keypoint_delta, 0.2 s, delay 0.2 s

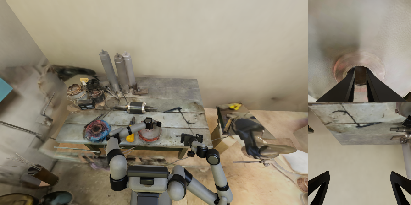R 248 850 389, 5 62 79, -100 -1 7, 89. L -36 1147 588, 0 100 -2, -7 -2 -100, 16. Camera 1218, 0 79 62, 100 -1 0

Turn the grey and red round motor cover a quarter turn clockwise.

L501497501495500476507500527
